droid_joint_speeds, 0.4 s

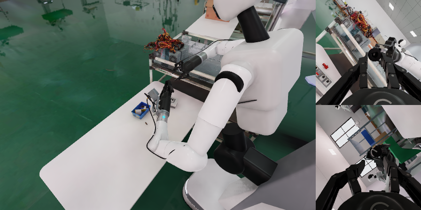R joints 74 -55 -53 38 -36 -87 109, 403 22 395, 6 99 -14, -62 -7 -78, 42. L joints -19 50 15 -65 20 69 -10, 395 90 378, 61 -79 11, -56 -32 77, 28. Camera -136 689 997, 50 -49 -71, -69 -72 0

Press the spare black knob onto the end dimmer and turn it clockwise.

[-0.04, -0.07, 0.01, -0.06, 0.05, -0.04, 0.06, 0.56, 0.02, 0.03, -0.01, 0.06, -0.08, 0.13, -0.05, 0.86]
